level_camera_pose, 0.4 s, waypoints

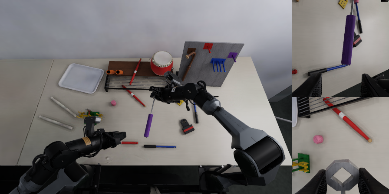R 34 649 333, -58 76 30, 78 62 -6, 33. L -116 602 142, 67 62 41, 73 -65 -21, 38. Camera 850, -2 89 45, 100 2 0
R508662333442576530578562494033 L471651286567562541573435479038

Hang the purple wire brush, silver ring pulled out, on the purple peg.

R537659342465574558587549490000 L466642295563539567577465447039
